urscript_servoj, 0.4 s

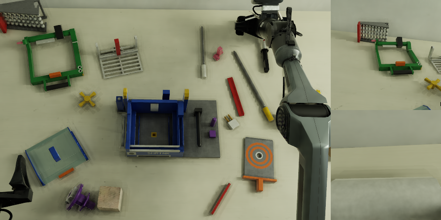R joints 1 156 -135 -3 30 3, 675 -307 27, 70 -3 -71, -2 -100 2, 100. L joints 2 0 1 -1 16 -3, 179 313 188, 98 7 -19, 9 -99 8, 100. Camera 3 2 849, 42 -3 -91, 0 -100 4
servoj([0.0134, 2.7211, -2.3607, -0.0593, 0.5216, 0.0492]) # right
rq_move(0) # right
servoj([0.0407, -0.0012, 0.0159, -0.0129, 0.2777, -0.0507]) # left
rq_move(0) # left

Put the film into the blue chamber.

servoj([0.0134, 2.7207, -2.3597, -0.0578, 0.5211, 0.0482]) # right
rq_move(31) # right
